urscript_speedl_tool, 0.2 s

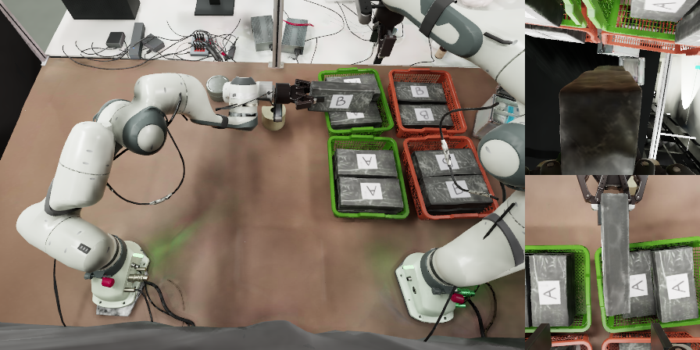R 331 642 727, 0 100 0, 3 0 100, 88. L 203 847 744, 100 1 -3, 3 13 99, 50. Camera 1095, -1 90 44, 100 1 0

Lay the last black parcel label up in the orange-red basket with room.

speedl(in_tool([0.000, 0.000, 0.000, 0.00, 0.00, 0.00]), a=5) # right
rq_move(0) # right
speedl(in_tool([0.002, -0.008, 0.019, 0.00, -0.01, -1.10]), a=5) # left
rq_move(225) # left
